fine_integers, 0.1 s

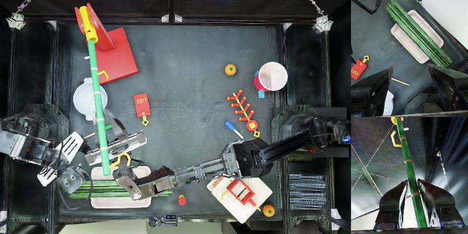R 41 168 375, 89 35 29, -36 93 -2, 16. L -94 247 227, -31 -38 -87, -77 64 -1, 62. Camera -6 4 1005, 6 -2 -100, 0 -100 2
4144,16790,37477,-2512,12582,3113,1563,-9421,24684,22701,11273,-24081,3079,6240

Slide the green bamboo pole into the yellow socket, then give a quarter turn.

7103,16695,36684,-2324,12793,2742,0,-9400,24701,22677,11277,-24083,3077,6240
